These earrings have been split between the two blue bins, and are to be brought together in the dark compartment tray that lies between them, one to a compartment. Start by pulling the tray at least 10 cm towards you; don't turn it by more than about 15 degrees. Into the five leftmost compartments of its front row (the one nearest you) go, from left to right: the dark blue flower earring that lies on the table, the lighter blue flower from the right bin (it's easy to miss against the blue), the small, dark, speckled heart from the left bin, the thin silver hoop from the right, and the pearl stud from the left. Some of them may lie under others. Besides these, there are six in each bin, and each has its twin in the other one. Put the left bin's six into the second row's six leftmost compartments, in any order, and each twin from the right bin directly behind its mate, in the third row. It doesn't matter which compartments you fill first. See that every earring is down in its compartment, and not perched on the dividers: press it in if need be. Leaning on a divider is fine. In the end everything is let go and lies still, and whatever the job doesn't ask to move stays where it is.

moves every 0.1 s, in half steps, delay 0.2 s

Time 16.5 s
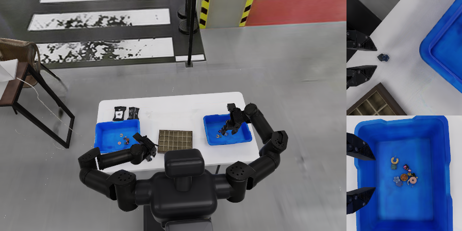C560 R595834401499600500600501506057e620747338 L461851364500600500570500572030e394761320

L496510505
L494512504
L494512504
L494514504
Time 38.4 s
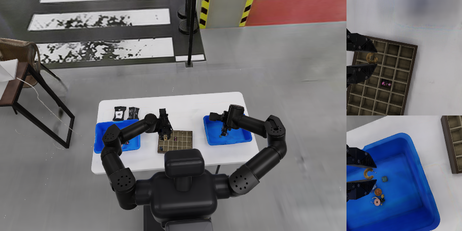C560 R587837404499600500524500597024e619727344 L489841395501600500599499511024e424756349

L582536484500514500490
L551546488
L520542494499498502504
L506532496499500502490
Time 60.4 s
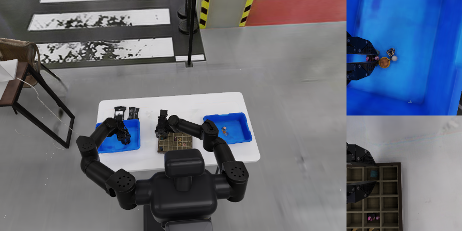C560 R479853403495600506600505491032e550761358 L414858395500600501596500528014e397750333

R539456511 L504492495
R572458514500498500500 L504484495
R608466523501492498500 L504466500
R617470521500488500500 L507452503
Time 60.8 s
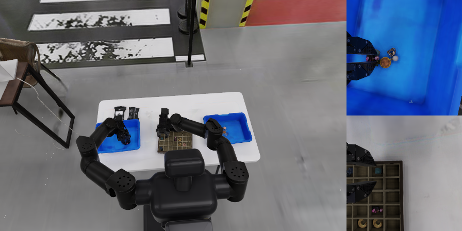C560 R484847403496600505600505492032e557759360 L415858394500600500596500528014e397749332

R627474523500488500500 L516442507
R626476523501486498500 L524440504
R625476524499484497500 L531442505
R627476525499484497500 L533446506
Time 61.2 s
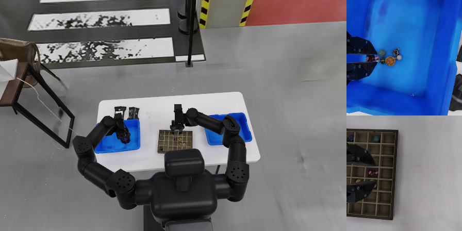C560 R509841407496600504600504502032e577755361 L416849394500600500596500528014e394746331

R632476528499484497500 L531454505
R633478526499484497500 L526462505
R633482526499486497500 L518472504
R634486524499486497500 L514478504
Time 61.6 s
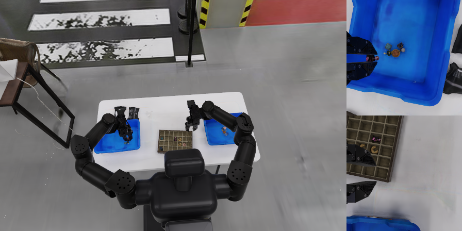C560 R534837411497600502599503516032e590748360 L422840394500600500596500528014e392743330

R634492524499486497500 L507486503
R631492525499486497500 L503492503
R629500524499488497500 L501496503
R626508523499490497500 L501496503
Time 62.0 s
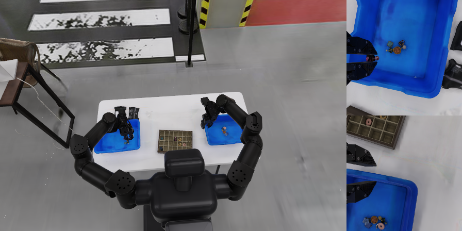C560 R562836416498600501596501529032e597742359 L424837395500600500596500527014e392742330

R621524518498492499500 L501494503
R617536517498492499500 L501494503
R597544512 L502496501
R577546508
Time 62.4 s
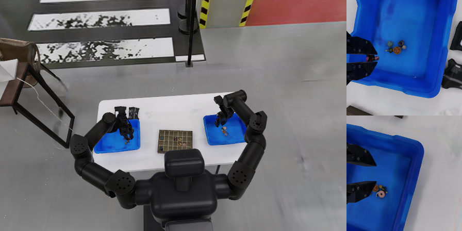C560 R586839420498600500593502537032e600739358 L424837395500600500596500527014e392742330

R542542503
R516536498
R503520499
R503508499
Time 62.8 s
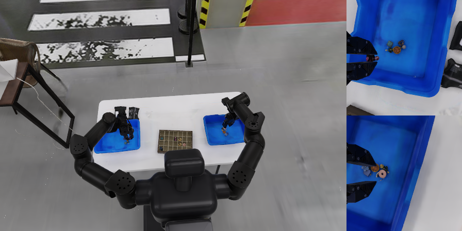C560 R599847422499600500593501538032e598741358 L424837395501600500596499527014e392742330

hold
hold
hold
hold
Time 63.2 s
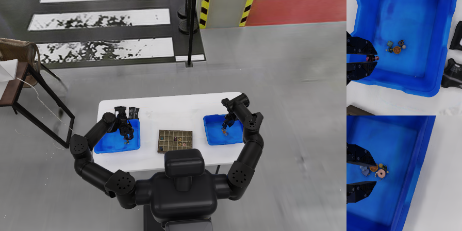C560 R599849422499600500593501538032e597742359 L424837395501600500596499527014e392742330

R498508504 L515496500
R497516507 L533490499
R494524508 L567490497
R496528509501502498500 L591492496500498500500
R499526506 L615500492
R502520501 L624504491
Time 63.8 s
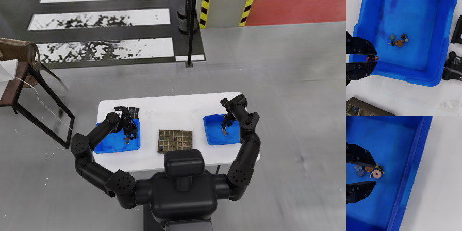C560 R598853424499600500593501538032e593745360 L433835395500600501596500529014e394743331

R504516500 L629512489
R502512501 L629518489498500499500
R500510500 L627526488
R501510498 L626532488498498499500
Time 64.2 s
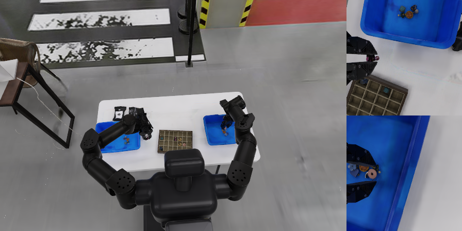C560 R598857424500600500593500537032e589748361 L458835394500600501596500529014e402747338

R501508498 L621536488
R503506499 L619536489
R502504501 L609534491
L599532493500498500500
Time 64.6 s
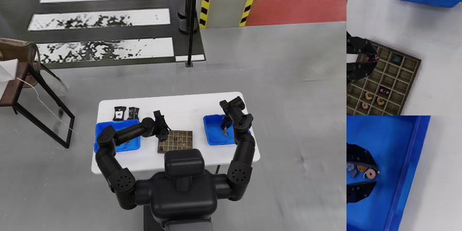C560 R598858424500600500593500537032e587749361 L484841392501600500595499530014e416754346

L565538496
L537546495e545508511
L512540499e525498509
L500526500
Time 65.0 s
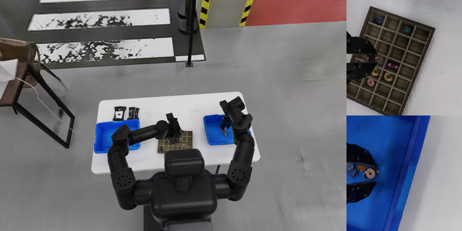C560 R598859424500600500593500537032e587749361 L502848391501600500595499531014e431759350

L497518503
L497514501
L498510499
L498506499
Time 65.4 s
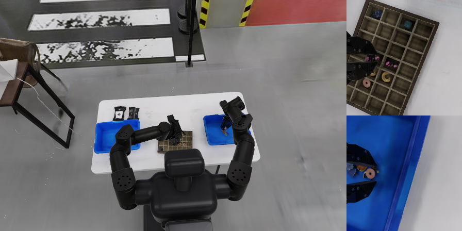C560 R598859424500600500593500537032e587749361 L503852391501600500595499531014e434759351

L501504498
L501504498
hold
hold
